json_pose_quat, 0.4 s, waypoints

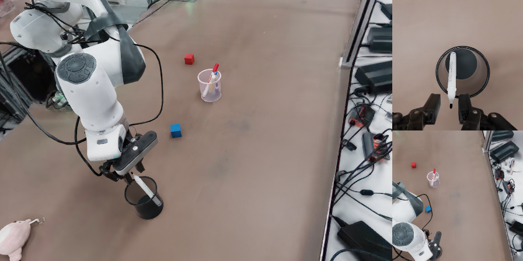R 483 -324 118, -2 1 -100, -24 -97 0, 27. Camera 878 -596 738, -35 57 -74, 91 41 -12
{"arm": {"position": [0.483, -0.324, 0.118], "rotation": [0.004, -0.993, 0.122, 0.011], "gripper": 0.027}}

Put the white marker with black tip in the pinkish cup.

{"arm": {"position": [0.488, -0.328, 0.110], "rotation": [0.000, -0.993, 0.115, -0.001], "gripper": 0.000}}
